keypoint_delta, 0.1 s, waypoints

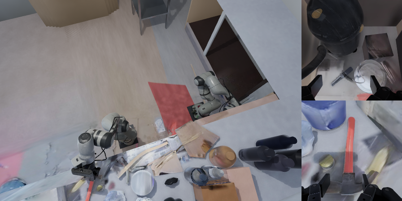R -399 1237 -79, -10 77 -64, -99 0 16, 63. L 805 1724 276, 15 88 -44, -95 1 -31, 88. Camera 2207, 0 94 35, 100 0 0

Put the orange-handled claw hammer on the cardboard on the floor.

R500500494495500499504500498
